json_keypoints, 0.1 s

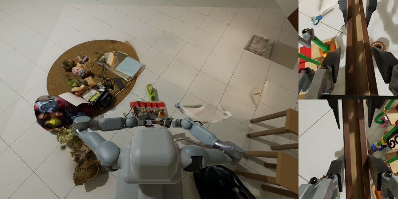R 309 -103 247, 19 71 -68, 97 -1 26, 33. L 308 -45 258, 16 -73 -66, -97 -1 -22, 47. Camera 27 25 1453, 41 -1 -91, 0 -100 2
{"right": {"points": [286.9, -187.3, 328.9, 283.5, -102.5, 240.0, 335.2, -102.9, 253.7]}, "left": {"points": [288.4, 43.3, 337.9, 275.1, -44.9, 250.9, 340.0, -44.2, 265.9]}}

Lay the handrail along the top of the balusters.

{"right": {"points": [286.7, -187.5, 328.7, 299.6, -102.7, 244.1, 318.9, -102.9, 249.3]}, "left": {"points": [288.2, 39.8, 332.8, 275.3, -48.2, 245.8, 339.7, -47.3, 260.4]}}
